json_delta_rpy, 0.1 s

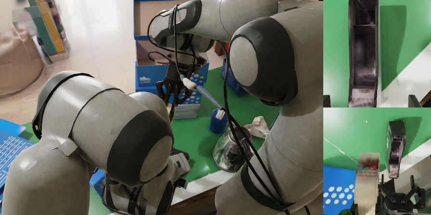R 416 -179 304, -35 36 -86, -70 -71 -1, 21. L 249 -112 81, 20 -23 -95, -70 -71 2, 89. Camera -97 58 1003, 58 -24 -78, -38 -93 0

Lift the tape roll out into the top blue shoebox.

{"right": {"position": {"x": 12.4, "y": -0.6, "z": 15.4}, "grip": 0.00}, "left": {"position": {"x": -0.5, "y": -0.3, "z": 9.2}, "rotation": {"roll": -0.2, "pitch": 0.4, "yaw": -0.3}}}
